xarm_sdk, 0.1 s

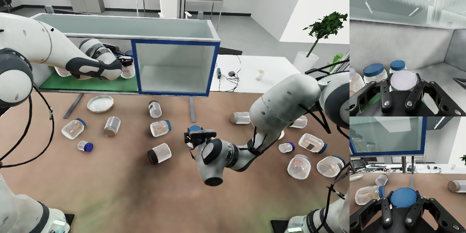R 456 -91 128, 96 9 -26, 10 -99 1, 70. L 769 317 372, 89 -37 -26, -38 -92 1, 73. Camera -144 34 822, 71 -1 -71, 2 -100 3
right.set_servo_cartesian([456.4, -90.6, 127.5, 177.5, -74.8, 8.2])
right.set_gripper_position(682)
left.set_servo_cartesian([769.3, 317.2, 372.2, 177.6, -74.7, -20.3])
left.set_gripper_position(703)

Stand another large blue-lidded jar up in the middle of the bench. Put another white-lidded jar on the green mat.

right.set_servo_cartesian([465.6, -83.5, 133.3, 180.0, -76.1, 5.8])
right.set_gripper_position(578)
left.set_servo_cartesian([780.1, 312.9, 379.7, 179.4, -75.7, -22.4])
left.set_gripper_position(596)
